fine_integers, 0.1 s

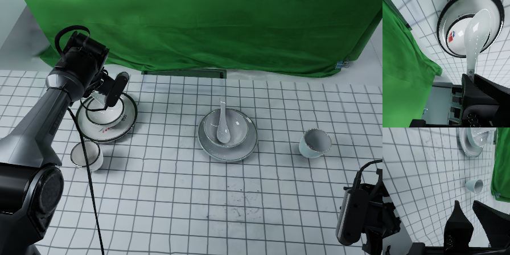R 231 -243 167, 48 11 -87, 87 -13 47, 34. L 469 374 163, 30 45 -84, -93 33 -15, 15. Camera 85 63 676, 49 4 -87, 8 -100 0
23130,-24279,16703,20905,18895,6488,3368,46884,37388,16256,-15441,20883,2552,1521

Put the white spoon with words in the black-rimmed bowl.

23148,-24268,16677,20912,18895,6487,3428,48986,40705,12879,-14327,21048,3223,0
